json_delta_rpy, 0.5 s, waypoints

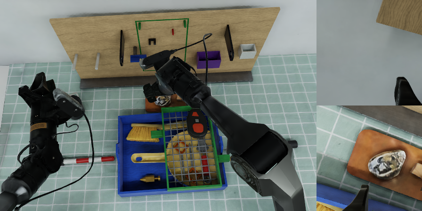R 430 -8 132, 34 6 -94, 36 -93 7, 87. L 381 303 276, 98 19 -5, 0 -27 -96, 28. Camera 12 -9 858, 45 3 -89, 0 -100 -4

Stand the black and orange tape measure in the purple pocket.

{"right": {"position": {"x": -44.8, "y": -15.9, "z": 14.2}, "rotation": {"roll": -22.4, "pitch": 2.1, "yaw": 45.1}, "grip": 0.88}, "left": {"position": {"x": 0.0, "y": 0.1, "z": 0.1}}}
